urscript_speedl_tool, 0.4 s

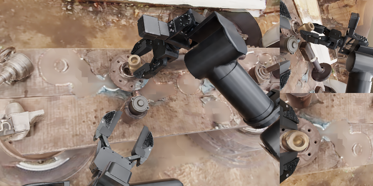R 154 617 361, -41 91 -1, -14 -5 99, 46. L 135 552 160, 43 18 88, 89 4 -45, 67. Camera 713, 25 89 38, 96 -27 0

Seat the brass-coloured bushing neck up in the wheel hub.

speedl(in_tool([0.004, 0.008, 0.014, 0.02, 0.07, 0.08]), a=5) # right
rq_move(255) # right
speedl(in_tool([0.000, 0.000, 0.000, 0.00, 0.00, 0.00]), a=5) # left
rq_move(44) # left
